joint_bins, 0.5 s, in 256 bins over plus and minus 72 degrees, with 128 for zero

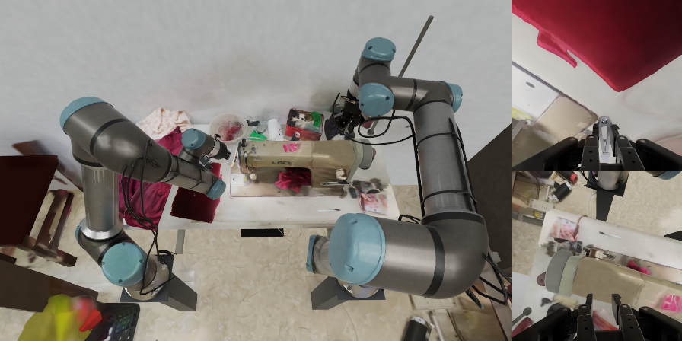R joints 79 -104 103 -90 -90 -26, 410 -319 321, 0 0 -100, -25 97 0, 30. L joints 50 -63 129 -186 -95 8, 511 88 16, 33 -39 -86, 76 65 0, 18. Camera -200 -9 1072, 52 0 -86, -1 -100 0

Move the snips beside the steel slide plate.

128 128 128 128 128 128 88 129 113 142 129 126 131 0
